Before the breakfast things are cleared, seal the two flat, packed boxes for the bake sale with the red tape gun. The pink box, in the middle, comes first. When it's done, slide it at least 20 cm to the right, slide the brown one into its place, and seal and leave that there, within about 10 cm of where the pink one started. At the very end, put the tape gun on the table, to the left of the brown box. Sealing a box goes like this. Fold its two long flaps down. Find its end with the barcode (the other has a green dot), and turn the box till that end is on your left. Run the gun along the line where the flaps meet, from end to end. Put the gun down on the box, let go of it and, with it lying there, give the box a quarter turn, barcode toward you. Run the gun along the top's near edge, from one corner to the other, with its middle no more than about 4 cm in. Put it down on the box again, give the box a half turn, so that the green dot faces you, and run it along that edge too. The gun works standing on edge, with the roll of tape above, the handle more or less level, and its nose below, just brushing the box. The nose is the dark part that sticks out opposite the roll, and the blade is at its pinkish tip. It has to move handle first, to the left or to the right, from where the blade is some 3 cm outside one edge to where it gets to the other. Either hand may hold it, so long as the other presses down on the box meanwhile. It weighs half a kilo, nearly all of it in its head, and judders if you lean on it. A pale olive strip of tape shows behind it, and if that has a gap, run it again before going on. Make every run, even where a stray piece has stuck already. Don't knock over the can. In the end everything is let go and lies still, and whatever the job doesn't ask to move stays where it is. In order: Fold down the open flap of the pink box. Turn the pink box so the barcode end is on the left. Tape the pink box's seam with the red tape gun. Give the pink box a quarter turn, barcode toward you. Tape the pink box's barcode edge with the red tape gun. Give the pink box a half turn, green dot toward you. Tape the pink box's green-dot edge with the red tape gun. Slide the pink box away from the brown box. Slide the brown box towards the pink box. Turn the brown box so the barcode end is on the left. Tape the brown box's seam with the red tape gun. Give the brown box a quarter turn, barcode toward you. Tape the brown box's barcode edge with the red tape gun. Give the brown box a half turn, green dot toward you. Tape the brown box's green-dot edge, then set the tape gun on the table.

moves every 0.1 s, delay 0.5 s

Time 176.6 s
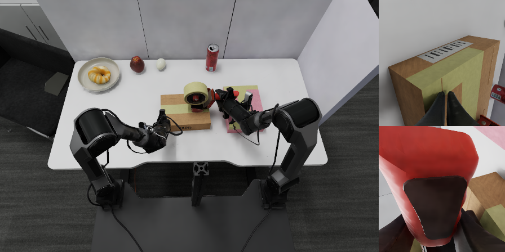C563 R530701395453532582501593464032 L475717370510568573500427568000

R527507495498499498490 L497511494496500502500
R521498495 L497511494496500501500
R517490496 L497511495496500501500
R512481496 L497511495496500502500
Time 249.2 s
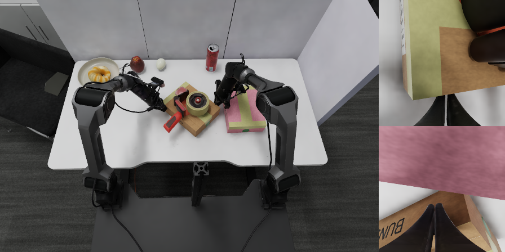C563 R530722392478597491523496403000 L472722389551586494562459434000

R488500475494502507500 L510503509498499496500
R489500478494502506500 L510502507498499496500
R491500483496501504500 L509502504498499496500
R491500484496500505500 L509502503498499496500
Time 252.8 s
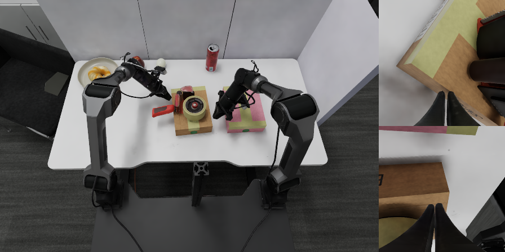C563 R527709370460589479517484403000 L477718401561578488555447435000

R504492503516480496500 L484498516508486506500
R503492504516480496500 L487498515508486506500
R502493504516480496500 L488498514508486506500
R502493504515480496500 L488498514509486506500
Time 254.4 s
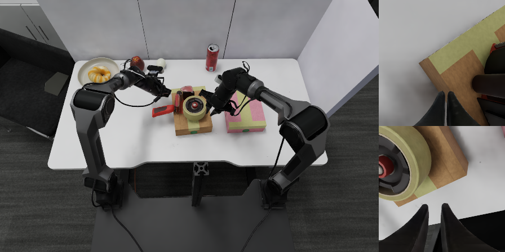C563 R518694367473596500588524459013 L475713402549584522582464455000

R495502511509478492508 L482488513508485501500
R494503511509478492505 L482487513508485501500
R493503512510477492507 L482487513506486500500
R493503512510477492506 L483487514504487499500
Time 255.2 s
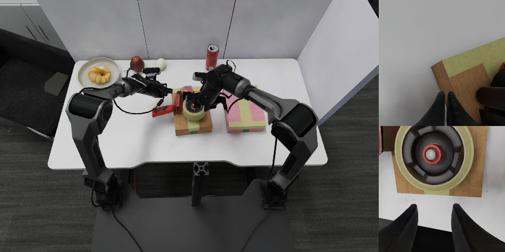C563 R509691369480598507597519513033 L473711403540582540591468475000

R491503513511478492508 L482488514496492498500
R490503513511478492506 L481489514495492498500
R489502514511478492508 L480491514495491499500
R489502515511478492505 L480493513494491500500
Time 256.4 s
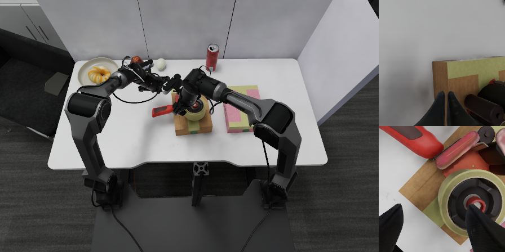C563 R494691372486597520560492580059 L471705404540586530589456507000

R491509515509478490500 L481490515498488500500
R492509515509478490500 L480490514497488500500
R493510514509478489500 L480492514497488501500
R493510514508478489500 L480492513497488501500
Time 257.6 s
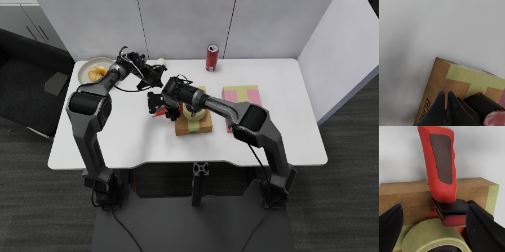C563 R480699375490595529484469594059 L469700406537590523579457544000

R500510516505498498500 L481495513502494502500
R502508515504498498500 L482496513503495502500
R502505514504499499500 L482496513503496503500
R502501514504499500500 L482497513504496503500
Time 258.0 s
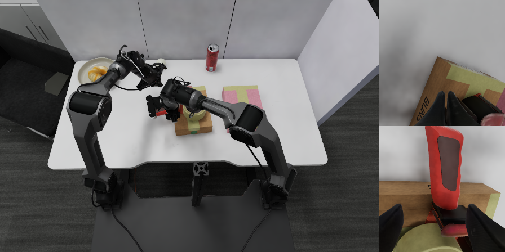C563 R479701375491595529476470592059 L469699406536591522577458548000

R502501513504500500500 L483496513504496503500
R503501513504500500500 L486497511503497502500
R503501513504500500500 L492496508503498501500
R502501510503500500500 L496498505
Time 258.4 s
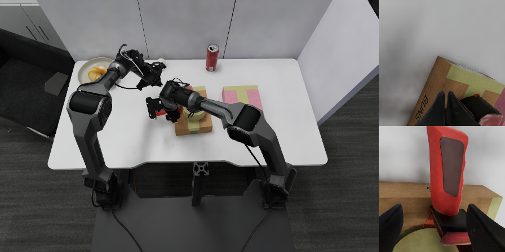C563 R479704376492595529473470591059 L468699406536591521575458551000

R503502507 L499499503
R503503505
R502502502
hold
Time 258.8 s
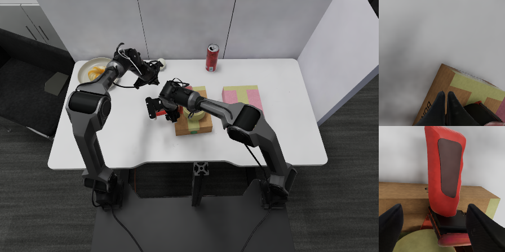C563 R478704377491595531473468591059 L465699408533591524575459552000

hold
hold
hold
R499509503501501500500
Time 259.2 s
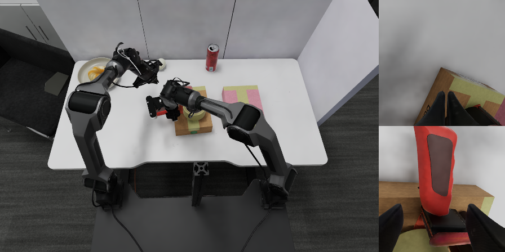C563 R479704379491594533473466590059 L464698409533591525575459552000

R498519507503502501500
R497527510503502501493
R497530511502502501493
R498525509501502501494
R499519507
R498512505501501501495
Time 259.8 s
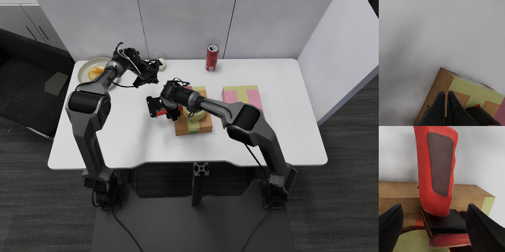C563 R479705380491594534472465590059 L464698409533591525575459552000

R498509505
R499502502500501500493
R501497500500501500495
R501495500500501500460
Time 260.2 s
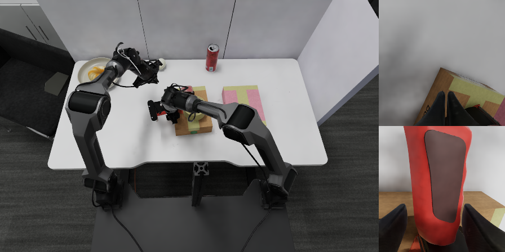C563 R478715382492593536473464589051 L464698409533591525575459552000

R501495500500501500460
R501497498499501500470
R501497498499501500470
R501497498499501500470
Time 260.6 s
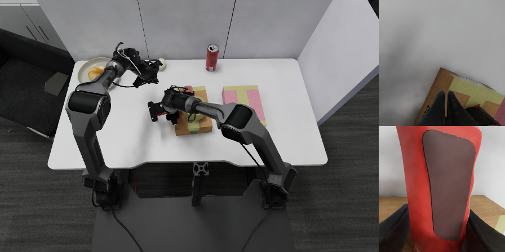C563 R478718383491593536473463589044 L464698409533591525575459552000

R503489498
R505481498500501500490
R507470497
R510460496
R512455495
R511453495
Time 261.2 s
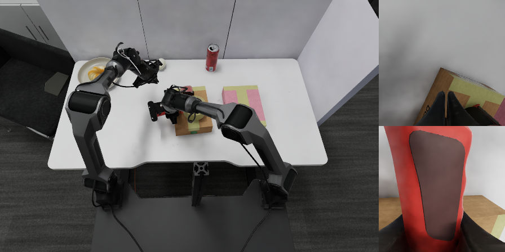C563 R478718384491593536473462589031 L464698409533591525575459552000

R511455494502499502490
R510456493502500503490
R506465495502499503490
R502473499503498503490
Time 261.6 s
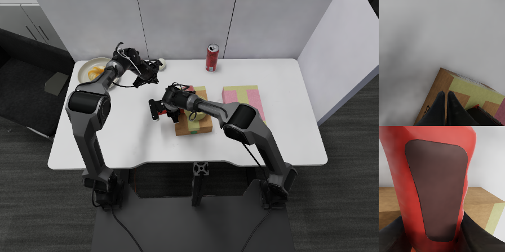C563 R480712383493593536474464590031 L464698409533591525575459552000

R499479501503498502490
R498483502503498502490
R498483502503498502490
R497483503503498503490
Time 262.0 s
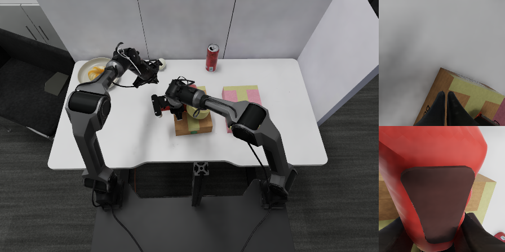C563 R484702380494594535475465590031 L464698409533591525575459552000

R497484503503499502490
R498487502503499502490
R499492502
R500497502
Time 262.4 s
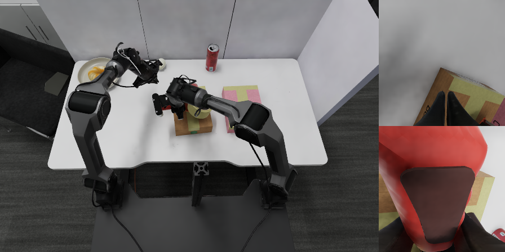C563 R485701380494594534475465590031 L464698409533591525575459552000

hold
hold
hold
R502493499499506505490
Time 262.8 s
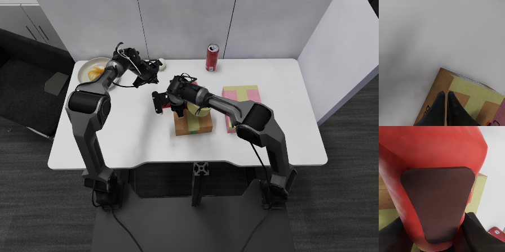C563 R485697380492593536475463590031 L464698409533591525575459552000

R503486497497511511490
R504481495495516515490
R503479495494518518490
R502481495493518519490
R501483495493518520490
R500485495493518520490
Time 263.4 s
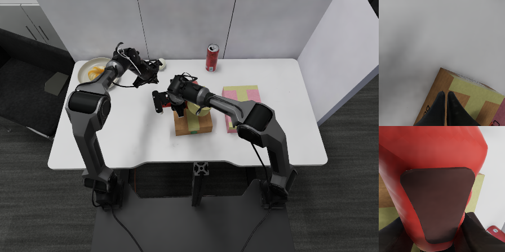C563 R486695380491593536477463590031 L464698409533591525575459552000

R499486496493518520490
R499486496493517520490
R498487496493517521490
R497487497493518521490
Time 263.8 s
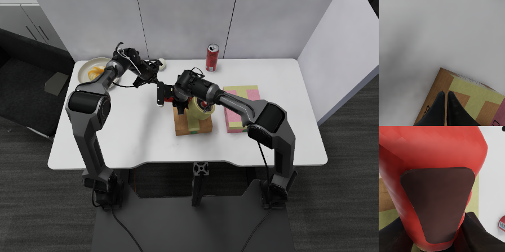C563 R488688379482592534500465594031 L464698409533591525575459552000

R496487498492518522490
R496487498492518522490
R496487498492518523490
R495487498492518523490
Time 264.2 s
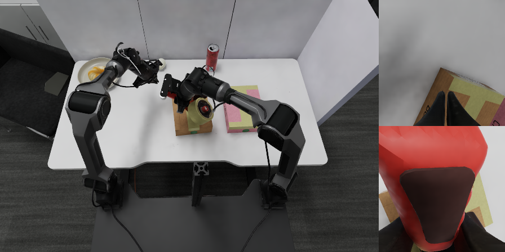C563 R489684377472590533523473593031 L464698409533591525575459552000

R495487499492518523490
R494487500493519524490
R495487501493519524490
R495488502492519524490
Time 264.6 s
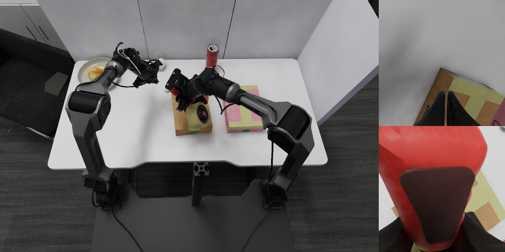C563 R490681376462586533544485589031 L464698409533591525575459552000

R495488502492519525490
R495488503492519525490
R495488504492519526490
R495488505492520526490
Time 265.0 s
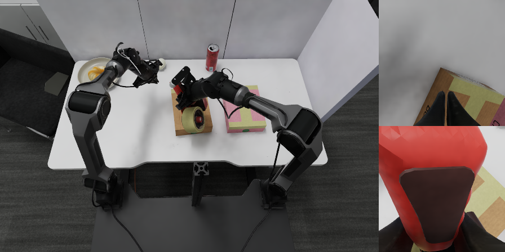C563 R491679375453581535560500580031 L464698409533591525575459552000

R496488506493520526490
R497489506493520526490
R497489506493520527490
R496489506492520527490
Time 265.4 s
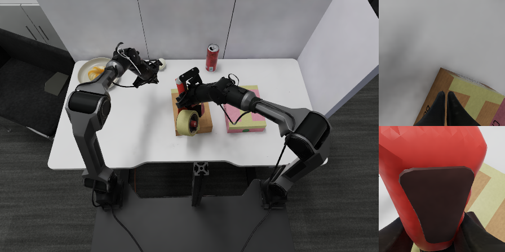C563 R491678374445574539571518568031 L464698409533591525575459552000

R497489506492520528490
R497490506492520528490
R498490506492520528490
R499491506491520528490
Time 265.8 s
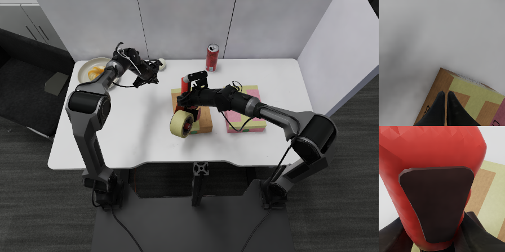C563 R492678374439566545577536553031 L464698409533591525575459552000

R500491506491520527490
R501492507490521527490
R502493507490521527490
R503494508490521527490
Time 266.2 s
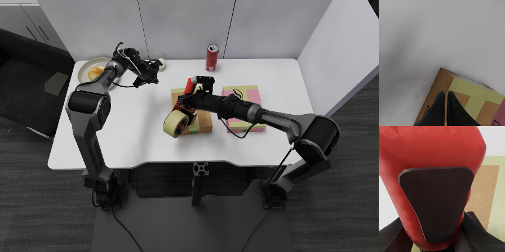C563 R493679374435557551576554536031 L464698409533591525575459552000

R504497508489521526490
R505500508489521526490
R506503507488522525490
R507504507488522525490 L509505495499501500500
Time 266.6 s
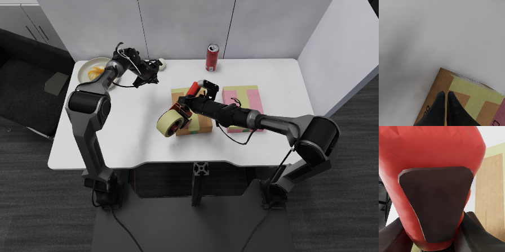C563 R493681373434549557568571518031 L464698409533591525575459552000

R509505508488522524490 L518509491498502499500
R510505508489522523490 L528514486496503499500
R511506508490521522490 L536519481495504499500
R510503508493518518490 L530517483495503499500
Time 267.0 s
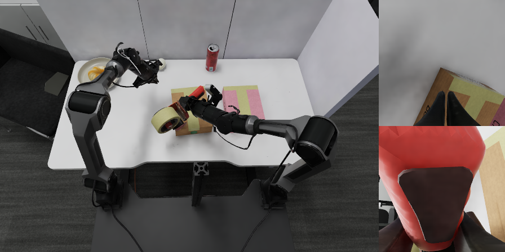C563 R493682372435543563554584499031 L464698409533591525575459552000

R511504508494518517490 L531517483495502499500
R511505507494518517490 L533518482495502499500
R512505507494518517490 L533517482495502499500
R511509507496515515490 L534518480495503499500
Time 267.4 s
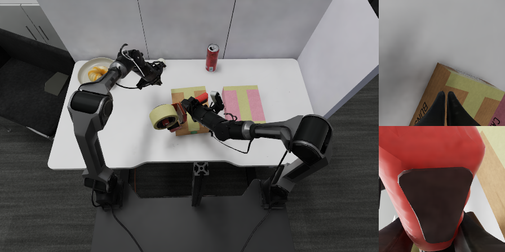C563 R495686372440541569537590479031 L469700407534591523576459551000

R509512507498513512490 L533517481495503499500
R508512507499511510490 L531516482496503499500
R506506507501508508490 L522511487497501499500
R504498507502507508490 L514512492
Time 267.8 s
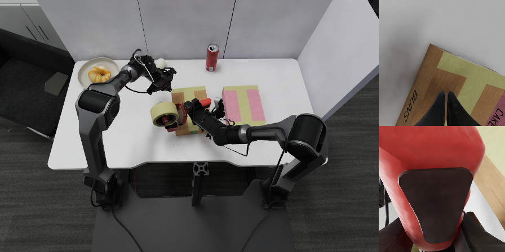C563 R497690371445540573523592468031 L480705403535592518577461550000

R503493507503506507490 L509515494
R502492507503505507490 L507517494498500499500
R503492506502505506490 L507517493
R503492506502505506490 L506513494
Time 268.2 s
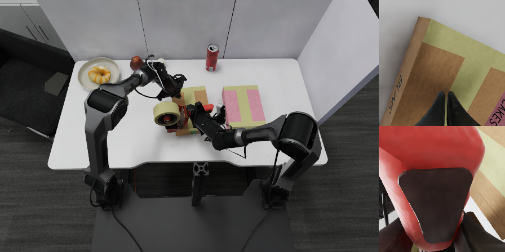C563 R499696371449541576515591461031 L489711398535593513579463549000

R503493506502505505490 L505512494
R503495505502504504490 L504511495
R502497503501503502490 L503511495
R501499502 L503512495
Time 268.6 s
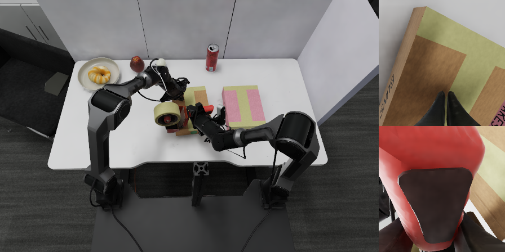C563 R499696371450540577513591461031 L492714397536593513578463550000

L502513494
L501512493
L501512492
L500512492497501501500
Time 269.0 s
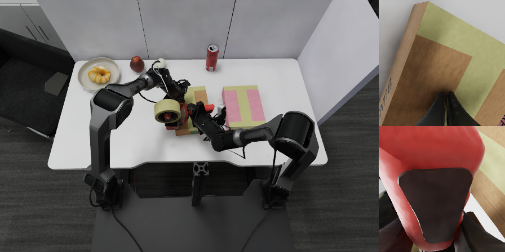C563 R500695373451536579508592463031 L492717397536592512578463550000

L500512492497501501500
L500512492497501501500
L500512492497501501500
L500512492497501501500
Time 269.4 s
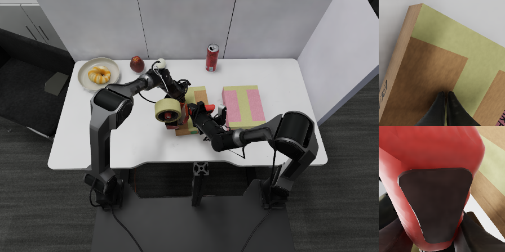C563 R500695373452536580507592462031 L493717398537592514578461550000

L500512492497501501500
L500512492497500501500
L500512492497500501500
L500511492497500501500
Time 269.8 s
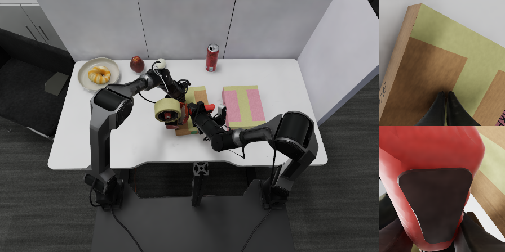C563 R500695373452536580507593463031 L493717398537592514578461549000

L499512492497500501500
L500512492497500501500
R500507499 L500512492496501501500
R500513499500499500490 L499512492496501501500
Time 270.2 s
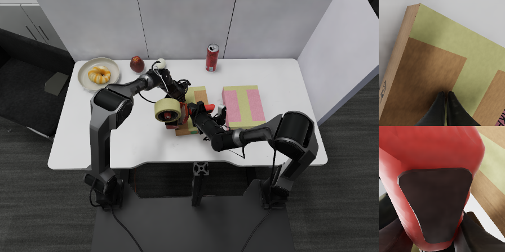C563 R500695373452536580507593463031 L493717398538592514578460549000

R500518499 L499511492497501501500
R501520499 L499512492496500501500
R501519499 L500511492496500501500
R502518499 L499511492497500502500
R507510500 L499511492497500502500
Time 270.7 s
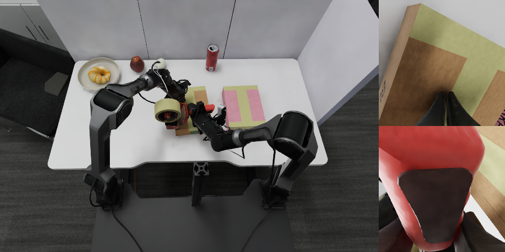C563 R500696373452536580507592462031 L493717398538591514578460549000

R513504500 L500510492497500501500
R521503501 L500510492497501501500
R528503503 L499510492497501502500
R535504504 L499510492496501502500
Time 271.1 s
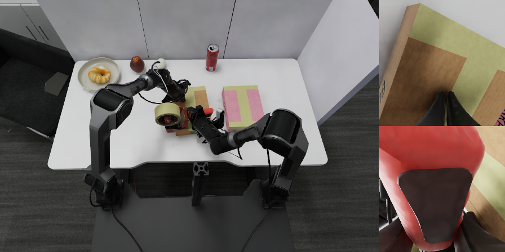C563 R499702373451537579508592462031 L493717398538591515578460549000

R541504504 L499510492496501502500
R543505504 L499510492496501502500
R544506503 L499510494497501502500
R544507502499500497490 L498509494497501502500
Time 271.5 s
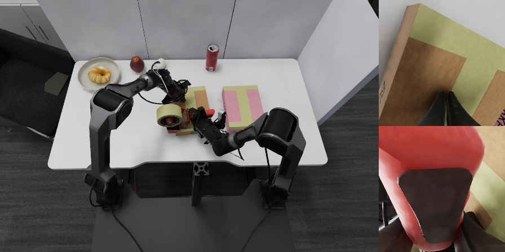C563 R502703373450535579507593463031 L493717398538591515577460549000

R543507501499500497490 L498509494497501502500
R542507500499500497490 L498509494497501502500
R541507499499500497490 L498509494497501502500
R541507499498500497490 L498509494497501502500
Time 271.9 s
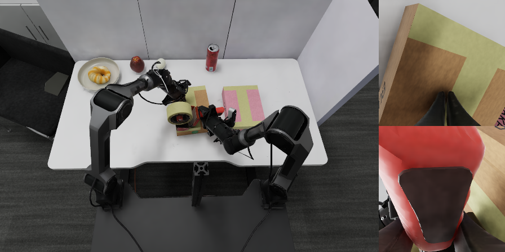C563 R512703375450534580505593464031 L494717398538591515577459549000

R540507498498499497490 L498509494497501502500
R540507498498499497490 L498509494497501502500
R539507497498499498490 L498509494497501502500
R538508496498500498490 L498509494497501502500
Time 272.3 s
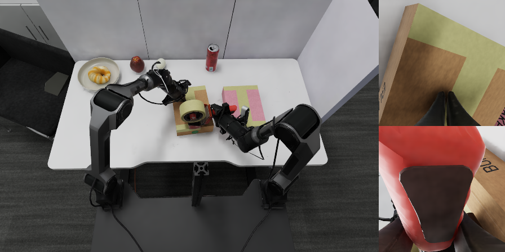C563 R525703378450533580505593464031 L494717398538591515577459549000

R536508495498500498490 L498509494497501502500
R532507495497500498490 L498509494497501502500
R528508494497500498490 L498509494497501502500
R522499493497499499490 L498509494497501502500
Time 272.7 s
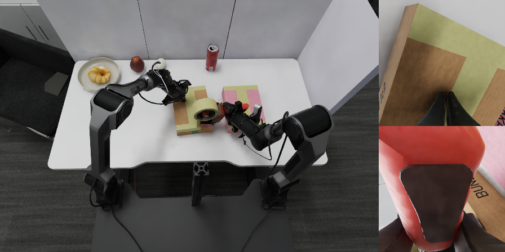C563 R537702380451533580506593465031 L494717398538591515577459549000

R517490494497499500490 L498509494497501502500
R513482494 L498509494497501502500
R509475496498501500490 L498509494497501502500
R506483497 L498509494497501502500
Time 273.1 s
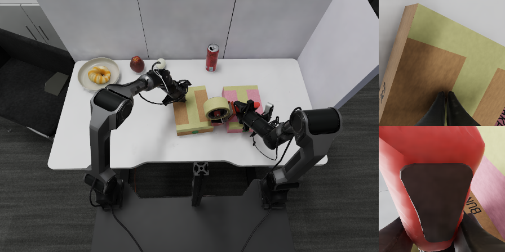C563 R548702381451533581506594465031 L494717398539591515577459549000

R505494497498502501490 L498509494497501502500
R504502497498502501490 L498509494497501502500
R504503498498503501490 L498509494497501502500
R504503498498503501490 L498509494497501502500
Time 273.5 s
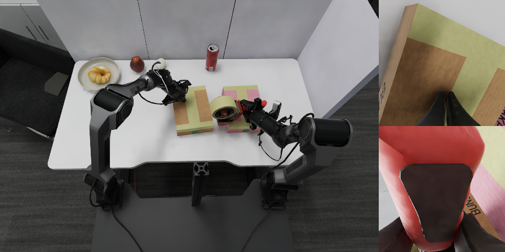C563 R553698380450534579508593465031 L494717398539591515577459549000

R504503498498502501490 L498509494497501502500
R503503498498502502490 L498509494497501502500
R503502499498502502490 L498509494497501502500
R501502499 L498509494497501502500
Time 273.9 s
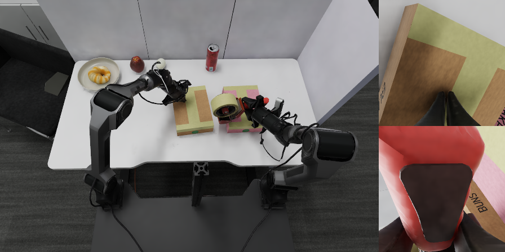C563 R554694380450534579509593465031 L494717398539591515577459549000

L498509494497501502500
L498509494497501502500
L498509494497501502500
L498509494497501502500
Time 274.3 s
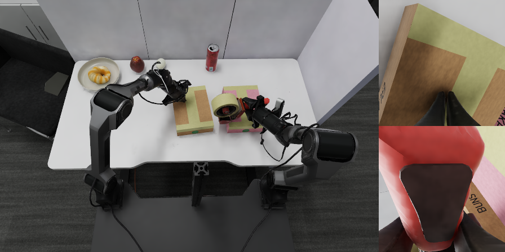C563 R554694380450535579508593464031 L494717398539591515577459549000

R490491500504496496490 L498504494497501502500
R478483500508493493490 L498499494497501502500
R468476500511489490490 L498494494497501502500
R463472501513487488490 L498488494497501501500
